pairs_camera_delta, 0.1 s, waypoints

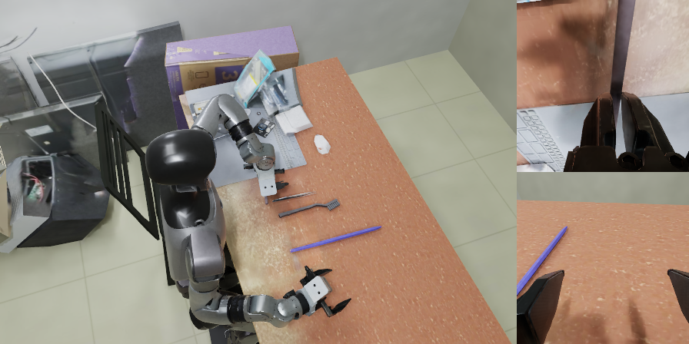R 201 290 1186, 84 -25 49, 48 75 -44, 81. L 16 20 1444, -3 41 91, -99 11 -9, 7. Camera 1262, 0 -54 -84

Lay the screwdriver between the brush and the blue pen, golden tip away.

R: position x=+0 y=+0 z=+0 rotation rx=+0.1 ry=+0.0 rz=-0.1 | L: position x=+2 y=-2 z=+0 rotation rx=+0.2 ry=-0.4 rz=+0.0 grip=-7
